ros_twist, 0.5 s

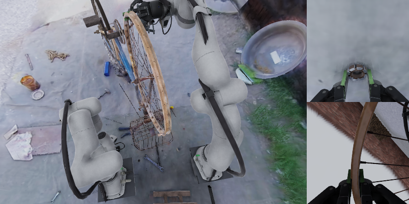R 571 82 1005, -22 98 1, -71 -15 -69, 17. L 169 367 14, -25 -6 -97, 22 -98 1, 39. Camera -103 66 1447, 46 -7 -89, -16 -99 0

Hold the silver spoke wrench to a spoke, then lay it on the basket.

right_twist: {linear: {x: 0.000, y: 0.000, z: 0.000}, angular: {x: 0.00, y: 0.00, z: 0.00}}
right_gripper: {position: 0.000}
left_twist: {linear: {x: 0.080, y: -0.010, z: 0.143}, angular: {x: 0.02, y: -0.02, z: 0.07}}
left_gripper: {position: 0.000}
